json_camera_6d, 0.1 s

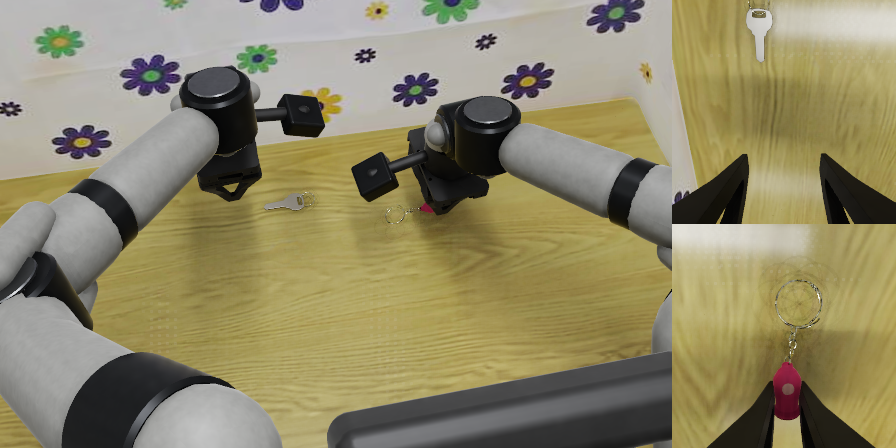R 126 -27 1247, -1 52 85, -29 -82 50, 15. L -121 -53 1167, 1 49 87, 24 85 -48, 44. Camera 1049, 0 -57 -82
{"right": {"position": [0.126, -0.027, 1.247], "rotation": [-0.958, 0.238, -0.158, -0.285, -0.820, 0.497], "gripper": 0.015}, "left": {"position": [-0.121, -0.053, 1.167], "rotation": [0.971, -0.210, 0.110, 0.237, 0.847, -0.476], "gripper": 0.044}}

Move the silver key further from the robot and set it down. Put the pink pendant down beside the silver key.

{"right": {"position": [0.094, -0.041, 1.250], "rotation": [-0.944, 0.272, -0.185, -0.326, -0.839, 0.435], "gripper": 0.000}, "left": {"position": [-0.144, -0.059, 1.139], "rotation": [0.971, -0.201, 0.128, 0.238, 0.830, -0.504], "gripper": 0.046}}
